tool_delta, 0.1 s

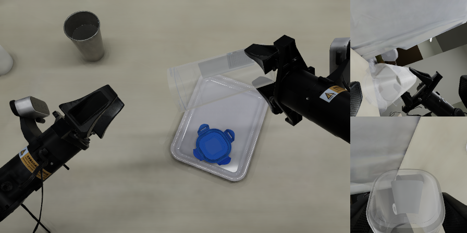R 139 473 264, -50 49 71, 31 87 -38, 62. L -101 463 199, 76 -13 64, 7 -96 -27, 99. Camera 782, 0 94 35, 100 0 0

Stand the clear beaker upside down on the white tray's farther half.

R510508511495503476489 L500501497500501500501
